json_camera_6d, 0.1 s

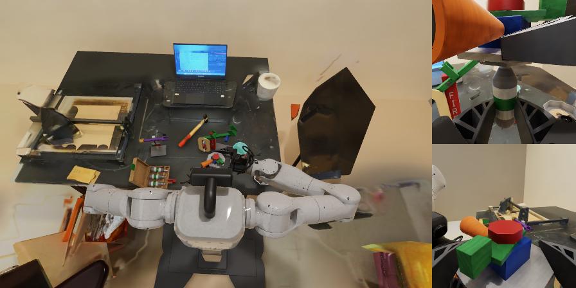R -4 76 1113, -96 -19 21, 28 -83 49, 84. L -5 112 1162, 64 -58 50, 76 56 -32, 26. Camera 1261, 1 -50 -86
{"right": {"position": [-0.004, 0.076, 1.113], "rotation": [-0.082, -0.527, -0.846, 0.276, -0.828, 0.488], "gripper": 0.084}, "left": {"position": [-0.005, 0.112, 1.162], "rotation": [0.090, -0.590, -0.802, 0.764, 0.557, -0.324], "gripper": 0.026}}

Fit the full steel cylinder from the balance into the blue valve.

{"right": {"position": [-0.004, 0.077, 1.111], "rotation": [-0.078, -0.526, -0.847, 0.273, -0.828, 0.489], "gripper": 0.043}, "left": {"position": [-0.004, 0.116, 1.166], "rotation": [0.092, -0.591, -0.802, 0.764, 0.558, -0.323], "gripper": 0.000}}
